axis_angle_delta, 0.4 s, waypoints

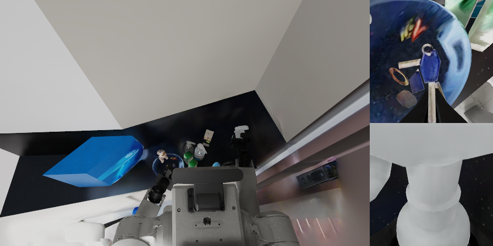R 540 -307 98, 94 -9 -32, -10 -100 0, 64. L 295 139 107, 60 -26 -75, -48 -88 -7, 8. Camera 46 57 1301, 44 -1 -90, -3 -100 0

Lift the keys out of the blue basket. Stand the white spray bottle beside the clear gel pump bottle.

right position: 0.0 0.0 0.4; rotation: 0.24 -0.83 0.51 1.0; gripper: 2.4
left position: -0.7 -1.1 1.1; rotation: -0.08 -0.23 -0.97 6.4; gripper: 0.0
